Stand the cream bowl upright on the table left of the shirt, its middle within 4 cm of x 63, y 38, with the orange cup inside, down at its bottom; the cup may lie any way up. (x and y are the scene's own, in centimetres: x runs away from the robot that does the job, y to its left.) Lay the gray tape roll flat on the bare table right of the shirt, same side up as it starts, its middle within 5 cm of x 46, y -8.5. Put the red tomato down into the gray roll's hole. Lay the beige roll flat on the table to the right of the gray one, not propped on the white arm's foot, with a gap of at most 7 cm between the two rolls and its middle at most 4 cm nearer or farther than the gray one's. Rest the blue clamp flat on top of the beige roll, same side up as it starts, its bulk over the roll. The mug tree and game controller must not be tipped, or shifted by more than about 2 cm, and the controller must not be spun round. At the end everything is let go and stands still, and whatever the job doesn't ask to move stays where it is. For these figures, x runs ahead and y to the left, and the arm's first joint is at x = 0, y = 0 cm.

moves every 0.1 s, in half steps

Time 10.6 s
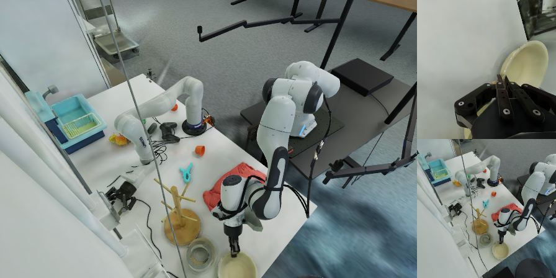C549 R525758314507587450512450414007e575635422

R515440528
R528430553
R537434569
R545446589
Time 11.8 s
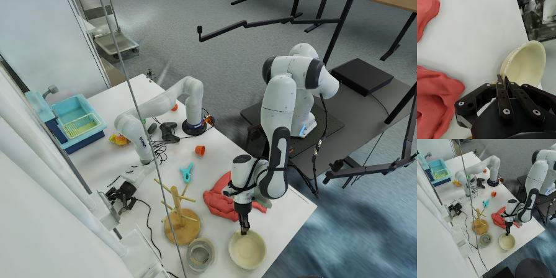C549 R537753335508587451510450414007e574618433

R511498527
R507500518
R504500511
R502504509
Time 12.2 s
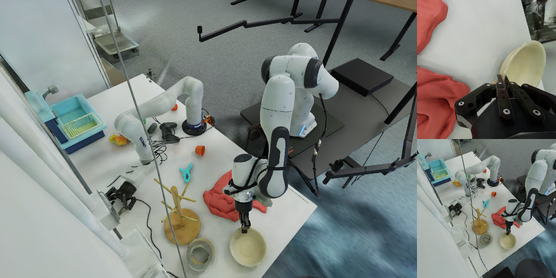C549 R538755337508587451511451414007e573619434

R501508506
R499512506
R497510505
R497504504
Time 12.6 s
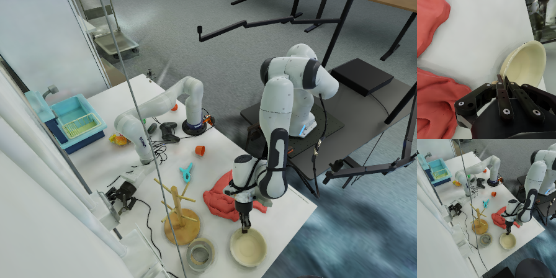C549 R538757337508587452511451414007e572620434

R498502502
R498502502
R498502502
R497502504
R497502504
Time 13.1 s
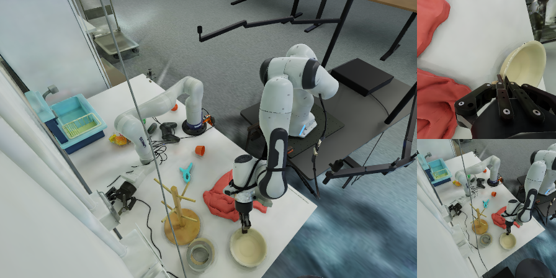C549 R538757337508587451511450414007e572620434

R497502504
R497500504
R497500504
hold
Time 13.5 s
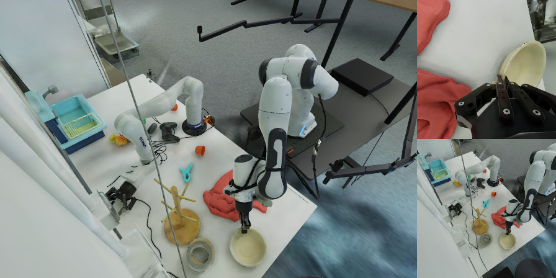C549 R538757337507586450512450414007e571620434

hold
hold
hold
R502500502502500500525
R502500502502500500525
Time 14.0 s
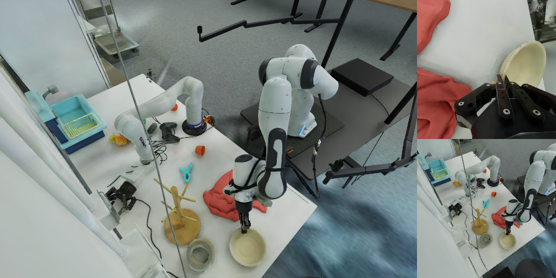C549 R537757337507586450512450414013e571620434

R502500502502500500524
R500498500500500500514
R500498500500500500505
hold
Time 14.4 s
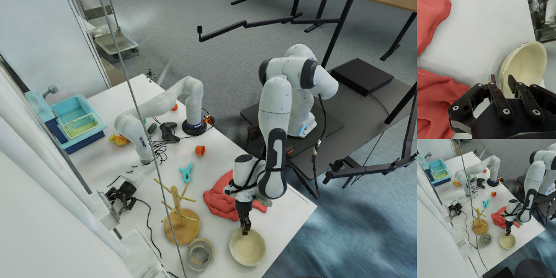C549 R538757338507586450512450414032e571620434

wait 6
R500476512
R497454526
R491420553508506502500
R488390577514512501500
R486400595516514499506
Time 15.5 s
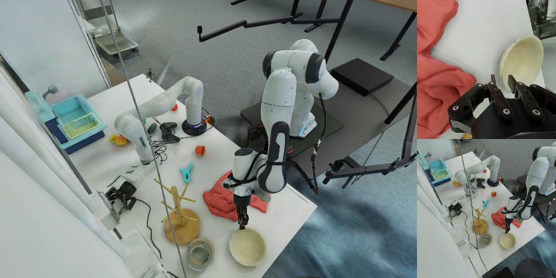C549 R534749343503588452510452413033e575613437

R489420604518512500506
R488448610516510499500
R494474587515506497500
R491490584513506497506
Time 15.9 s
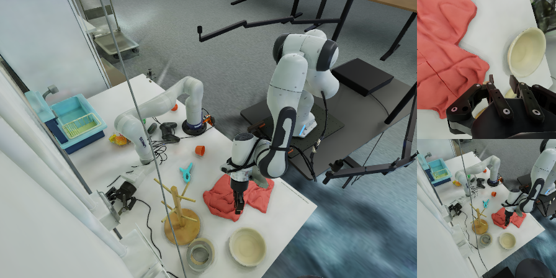C549 R529741356499591458505458409039e582603442

R487494583513506497506
R481496590515508499505
R487494571513506499500
R487492573511506498505
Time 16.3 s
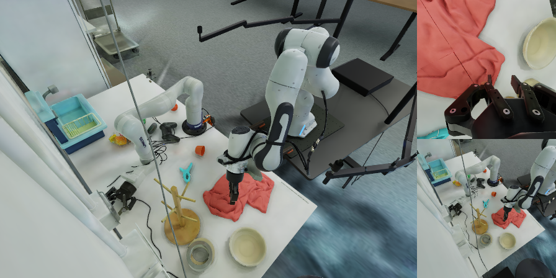C549 R524741368496593463501464407045e583601444

R487490575511506498505
R480490586513508499500
R488490569511506498500
R487490571511506496506
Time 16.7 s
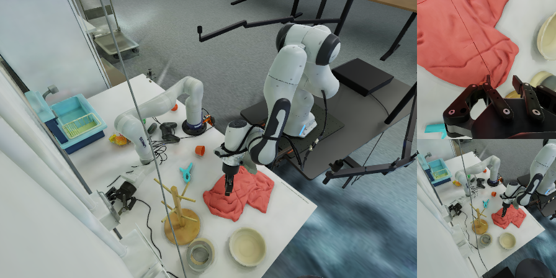C549 R519741379493595468498468405050e584599447

R487490573511506496506
R481490584513508499505
R488492567511506498500
R487492571511506498506
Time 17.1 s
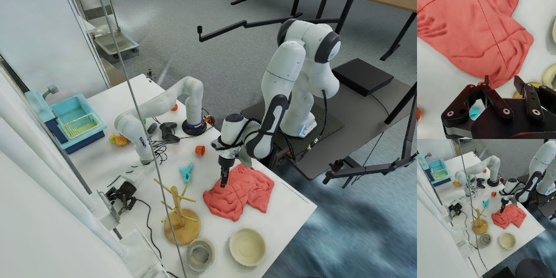C549 R515741390491596473494473404056e585597449

R487492573511508498506
R481492582513508499506
R489492565511506496500
R486492567511506496506
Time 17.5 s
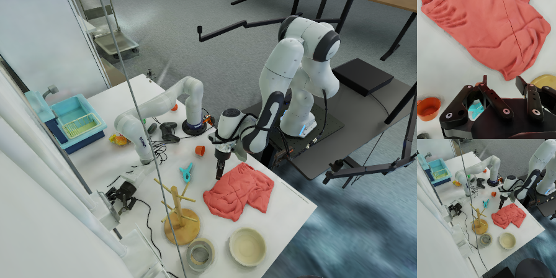C549 R510740401489597479490478403062e585596451

R483492570511508498506
R479492581513508499500
R487494565511506498500
R486494567511506498505
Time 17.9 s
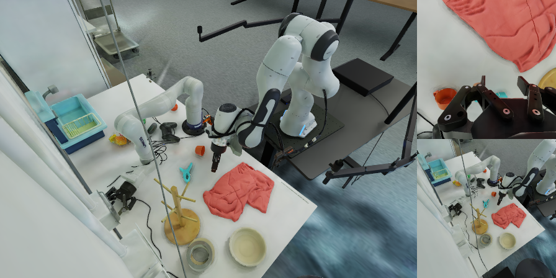C549 R505740412487598485486483403068e585595453

R484492568511508498505
R480492580513508499500
R487494563509506496500
R484494566509506496506
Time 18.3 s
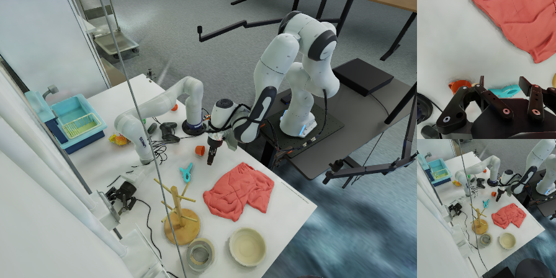C549 R500740422485598490482487402074e585595454

R482494570511508498506
R475494581513508499505
R483496564511506498500
R483496564511506498506
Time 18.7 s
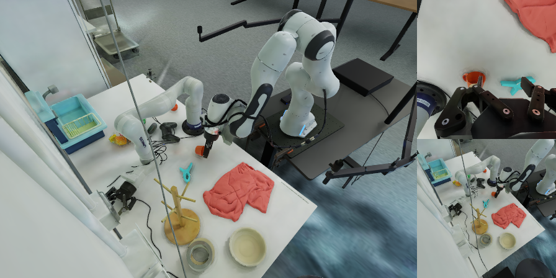C549 R496739434484599495478492403080e584594455

R484498560511508498506
R484500560511508498500
R485502554509506498500
R489504543509504496500
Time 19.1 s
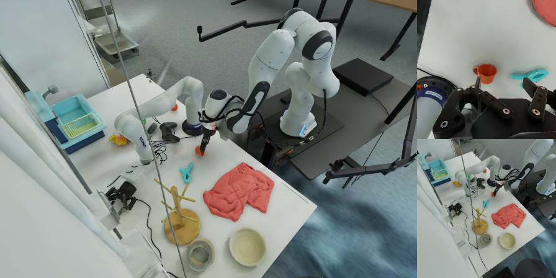C549 R492738442483599499474495404085e584594456

R491506535507502495500
R492508529507502495500
R490508527507502497500
R489508524507502497500
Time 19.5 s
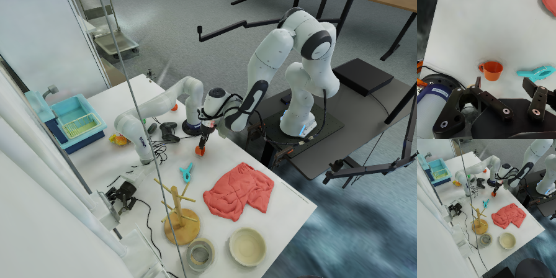C549 R491737446483599501473496404085e583594457

R489508522507502497500
R489508522507502497500
R487508522507502497500
R488508518507502497500
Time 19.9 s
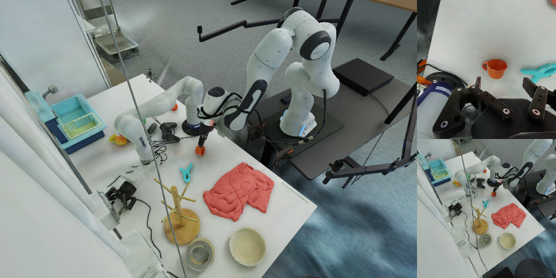C549 R490737449483598503471497404085e583594457

R489508512507500497500
R493508507505500497500
R493508503
R493508503
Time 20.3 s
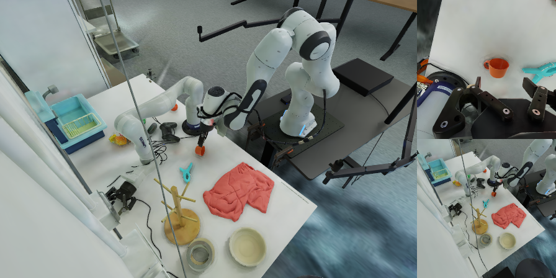C549 R490737450483598503471498404085e583594457

R493508503
R493508503
R491506502
R493504503
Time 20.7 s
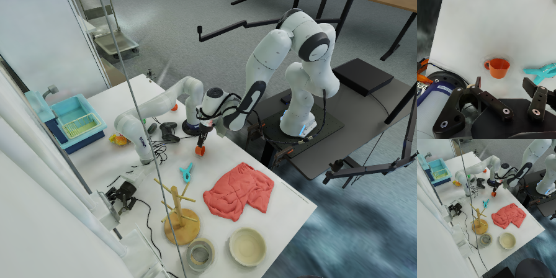C549 R490738450484599505471500404085e582595456

R496502501
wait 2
R503498496
R503498496
R503498496
R503498496
R503498496
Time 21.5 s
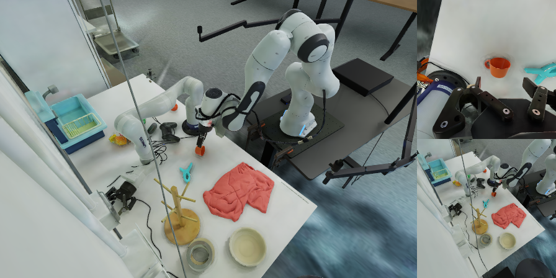C549 R489739451484599505471500404085e582596456

hold
hold
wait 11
R504502501
R500518502500502500500
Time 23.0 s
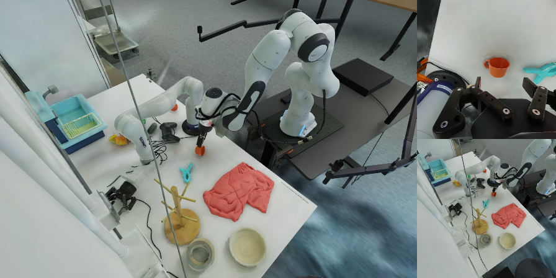C549 R489738450484599505471500404085e581596456

R494536501500504500500
R489558502
R483574505
R475578503
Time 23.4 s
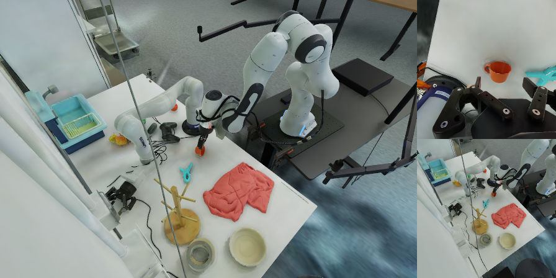C549 R490743450486599504469500405085e579597456

R471574504
R469566504
R469556502
R471546502
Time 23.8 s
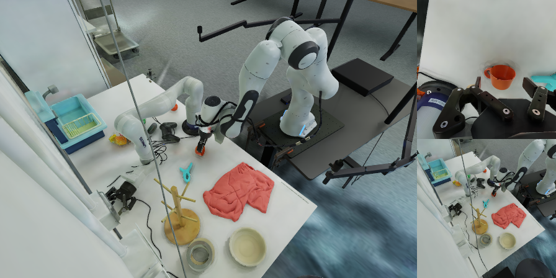C549 R489751451486599505468500405085e574602454

R471540502
R473538503
R475536503
R477538503
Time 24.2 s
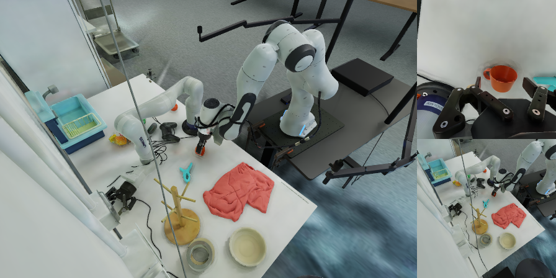C549 R488754451486599505468500405085e571604453

R477536503
R479532502
R479526502
R481522502
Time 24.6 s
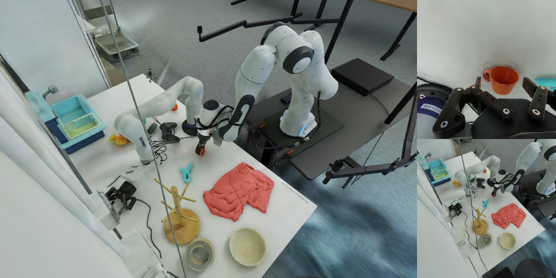C549 R488756451486599505468500405085e570606453

R481518502
R481518502
R485516503
R489514502
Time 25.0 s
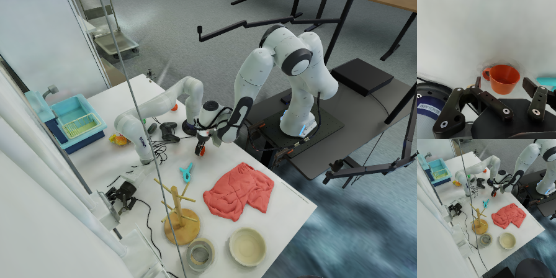C549 R486757451484599505469500405085e569607452

R494508501
hold
R500496498
R502494498
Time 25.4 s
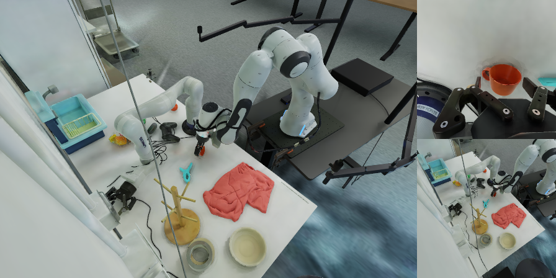C549 R485759451484599505469500405085e568609451

R502494498
R504494499
R504494499
R504494499
R504494499
R504494499
R504494499
R504496501
R505498503
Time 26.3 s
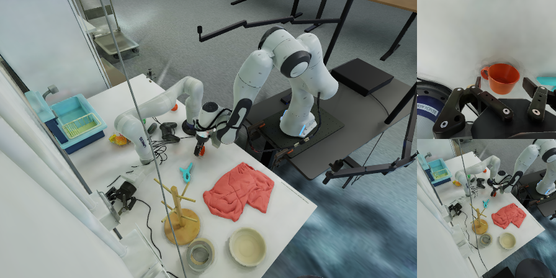C549 R485758450483598505470500405085e568609451

R505498503
R507500504
R505500503
R505500503
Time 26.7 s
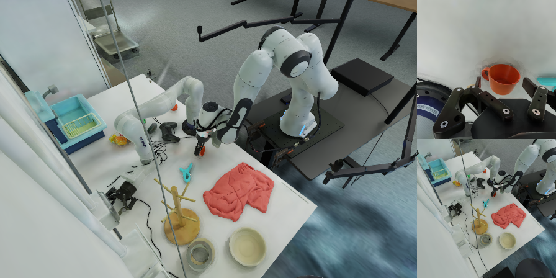C549 R485758451484599505469500405085e568608451

hold
hold
hold
hold
hold
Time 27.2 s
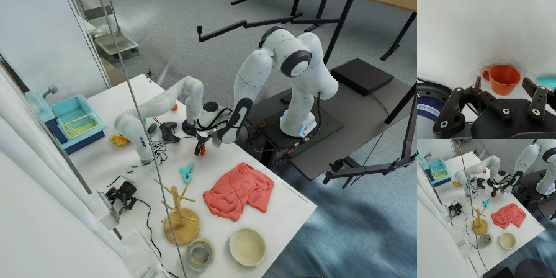C549 R486758451484599505469500405085e568608451

R498500500500502500460
R498500500500502500460
R498500500500502500460
R500500498500502498460
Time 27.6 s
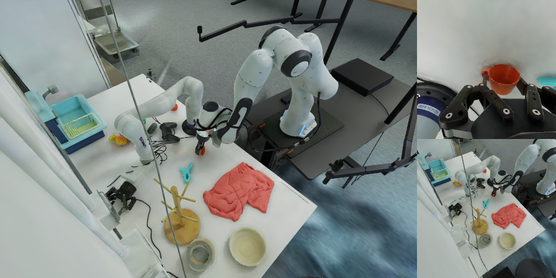C549 R486758451484599505469500405059e568608451

R500500498500502498460
R500500498500502500460
R498500498500500500460
R498502500500500500460
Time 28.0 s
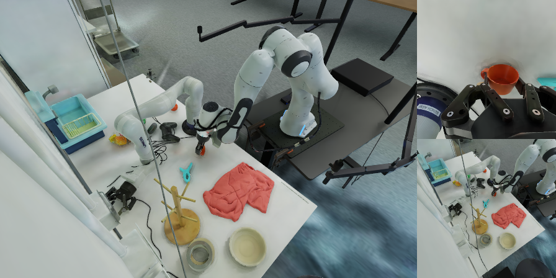C549 R486758451484599505469500405057e569608451

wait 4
R498474500500496498490
R498448500498494498490
R499402496495488495490
R502366492493482494490
